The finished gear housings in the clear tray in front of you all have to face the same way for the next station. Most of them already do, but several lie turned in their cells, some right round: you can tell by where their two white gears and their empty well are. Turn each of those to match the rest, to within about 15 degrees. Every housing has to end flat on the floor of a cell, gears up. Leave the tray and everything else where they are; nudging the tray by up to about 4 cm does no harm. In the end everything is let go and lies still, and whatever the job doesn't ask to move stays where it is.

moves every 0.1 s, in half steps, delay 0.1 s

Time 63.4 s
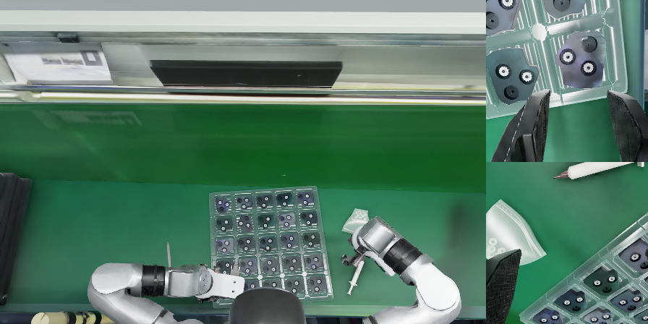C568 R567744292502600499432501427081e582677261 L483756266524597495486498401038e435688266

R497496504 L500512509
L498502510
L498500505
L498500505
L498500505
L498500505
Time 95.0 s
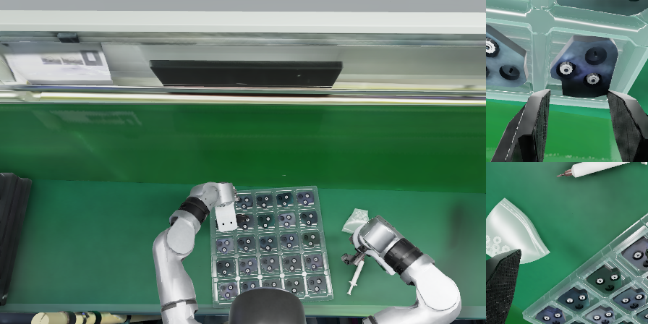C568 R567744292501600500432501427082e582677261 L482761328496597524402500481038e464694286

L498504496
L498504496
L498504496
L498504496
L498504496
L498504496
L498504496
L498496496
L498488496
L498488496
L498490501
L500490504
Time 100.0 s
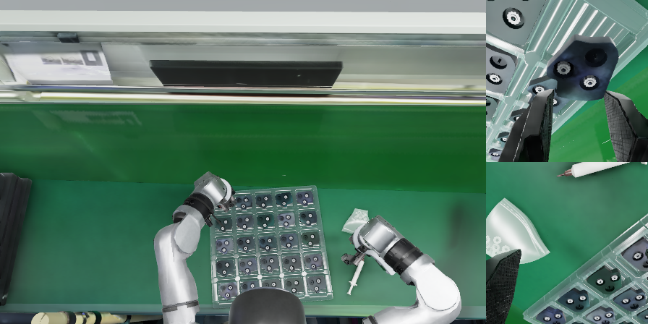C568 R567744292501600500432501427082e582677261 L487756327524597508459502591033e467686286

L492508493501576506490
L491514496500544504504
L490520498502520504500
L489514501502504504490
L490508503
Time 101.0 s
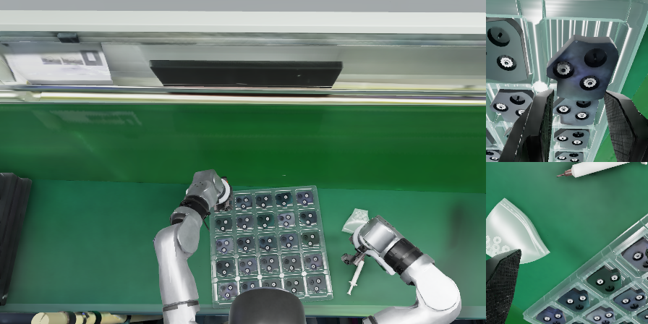C568 R567744292501600500432501427082e582677261 L487759326525597501491502600033e466689286

L496502500499500503504
hold
L498500501500500500490
hold
L499500498500500500504
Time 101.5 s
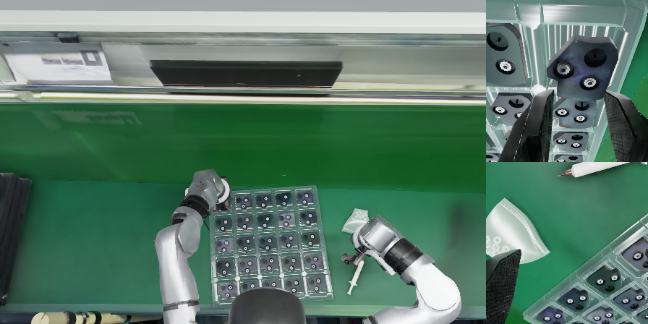C568 R567744292501600500432501427082e582677261 L486759326524597501491501600033e466689286

hold
L497504499500488500490
L495504503500478500490
L498508501500480500504
L503510501501490497500
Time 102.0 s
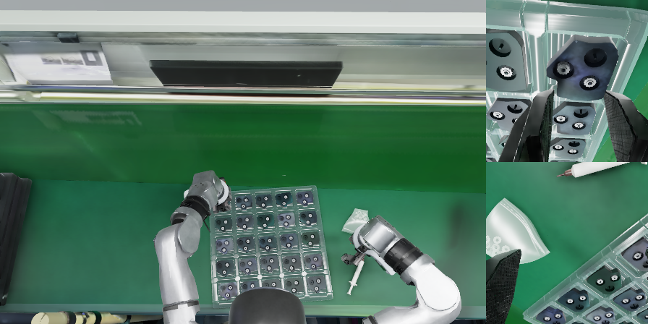C568 R567744292501600500432501427082e582677261 L485760326522598502484501599033e466689286

L507510501501496497490
L506510499
L505510497498498496514
L505508497498500496506
L507504496e510500502
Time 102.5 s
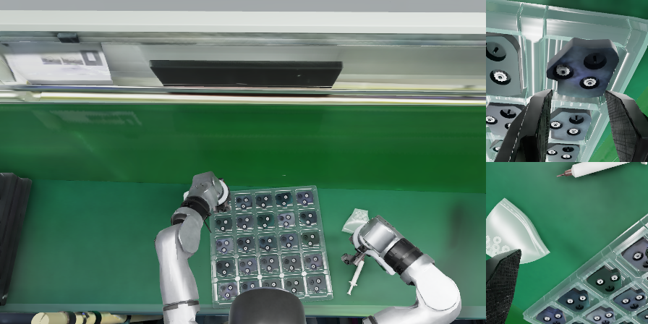C568 R567744292501600500432501427082e582677261 L484762325522597502482502598041e467690287

L508498503e510494502
L504500500
L500500500
hold
hold
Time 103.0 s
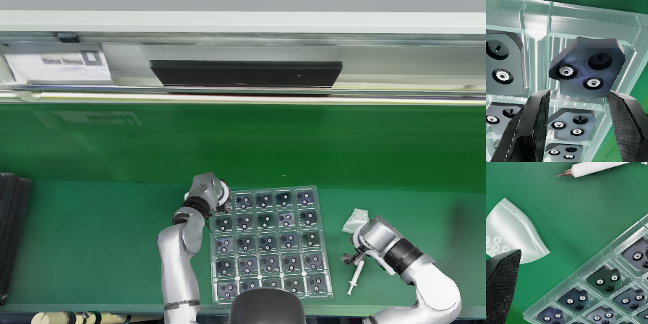C568 R567744292501600500432501427082e582677261 L485762326524597503482502598039e467690287

hold
hold
hold
hold
L501500502500500500487
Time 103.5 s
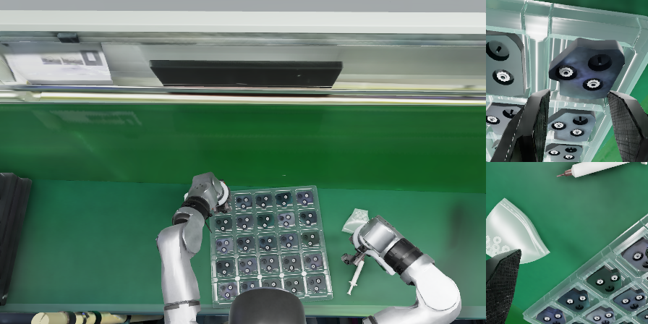C568 R567744292501600500432501427082e582677261 L485762326524597502482502598039e468690287

L501500502500500500487
L501498502500500500493
L500498500500500500493
L499492498500500500493
L501486497
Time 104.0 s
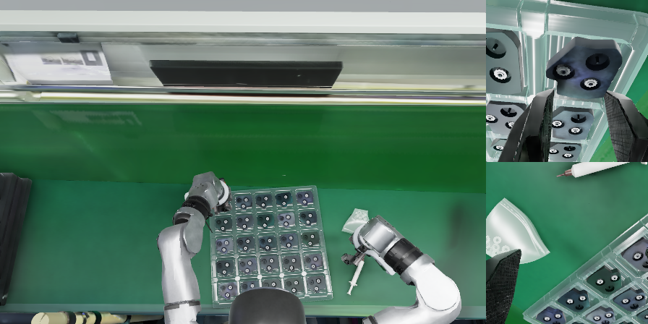C568 R567744292501600500432501427082e582677261 L486761326524597503483501598033e468689287

L502490499
L504498498
L503504501
L503508501
L501508502
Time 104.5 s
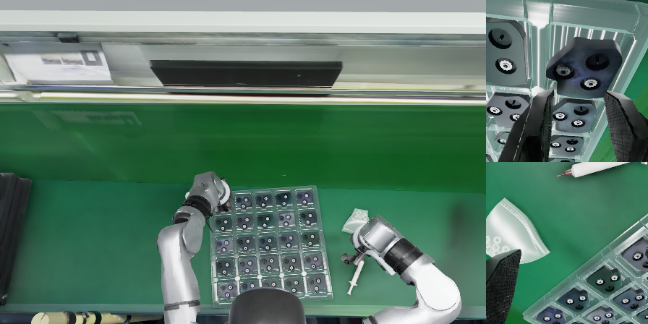C568 R567744292501600500432501427082e582677261 L486760326523597503483501599033e468688287

L500508500
L502506499500498500514
L502504499500500500506
hold
hold
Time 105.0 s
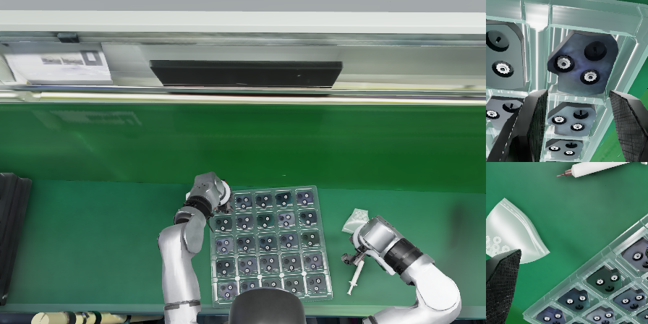C568 R567744292501600500432501427082e582677261 L486761326523597503482501598039e468689287

hold
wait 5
L502486499
L501470497
L491460487499500503500
L482460478
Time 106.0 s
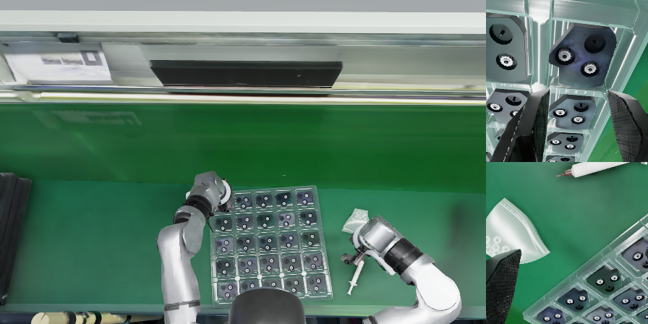C568 R567744292501600500432501427082e582677261 L486757326523597504483501598039e466684285

L454464445495498512514
L432466420494498519514
L415474400491500522523
L414482391490502523516
L415482393490502523522e430462444
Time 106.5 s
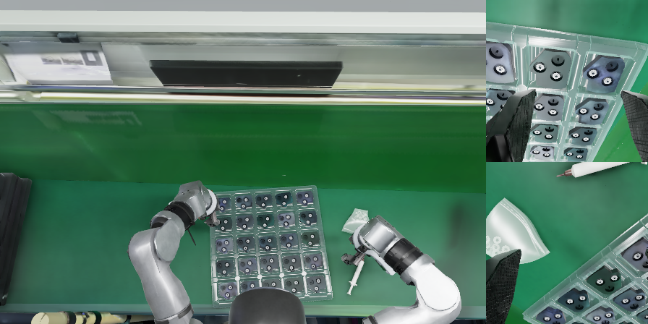C568 R567744292501600500432501427082e582677261 L473747312514599503480499598067e456671278

L417484392490504525515e429474437
L427488412491504522508
L449488432496508518500
L465500455493504513500
L481504472495502507500
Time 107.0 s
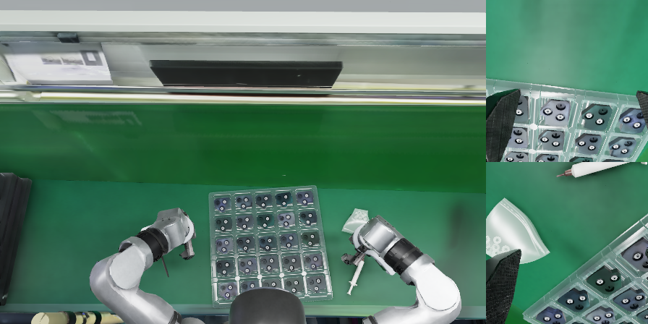C568 R567744292501600500432501427082e582677261 L460743296502600500480500598081e446665268

L494506488496502505500
L496504493
L497504495
L497504495
L497504495
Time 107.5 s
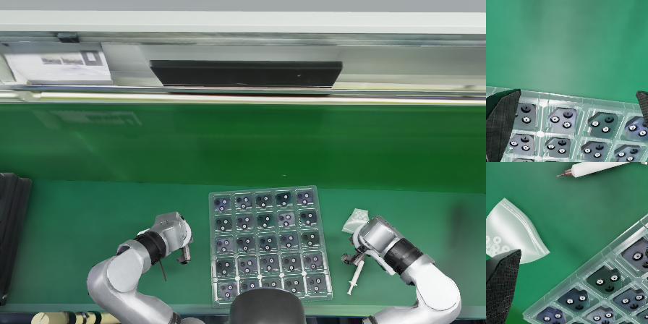C568 R567744292501600500432501427082e582677261 L459743295501600499480501598081e445664267

L500504496
L499502498
hold
hold
hold
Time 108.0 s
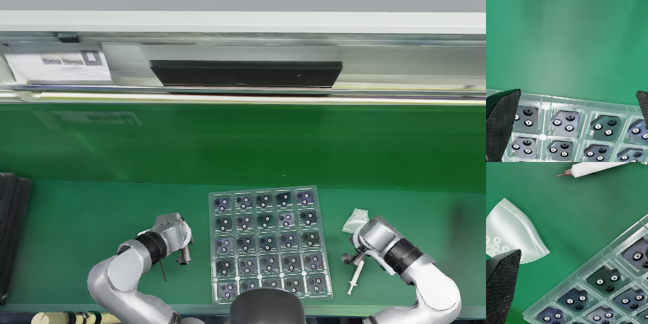C568 R567744292501600500432501427082e582677261 L459744295500600498481502598081e445664267

hold
hold
hold
hold
hold
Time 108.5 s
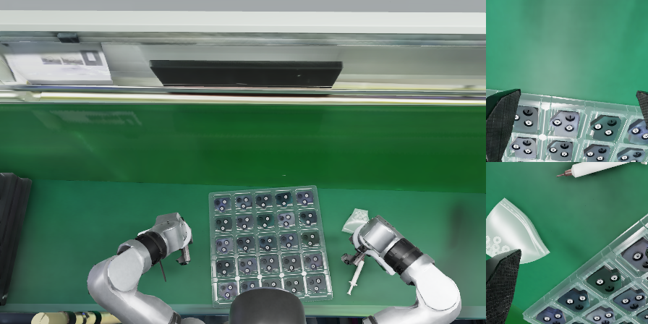C568 R567744292501600500432501427082e582677261 L459744295500600499481501598081e445664267

hold
hold
hold
hold
hold
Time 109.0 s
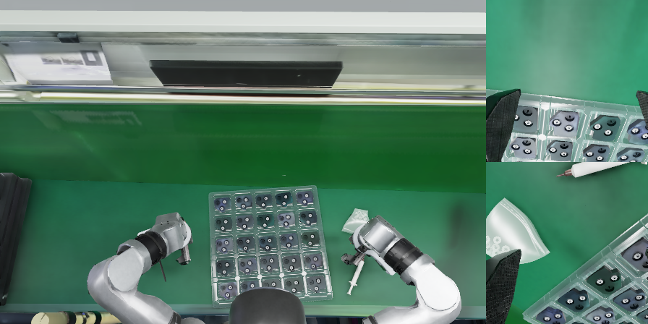C568 R567744292501600500432501427082e582677261 L459744295500600499481501598081e445664267

done
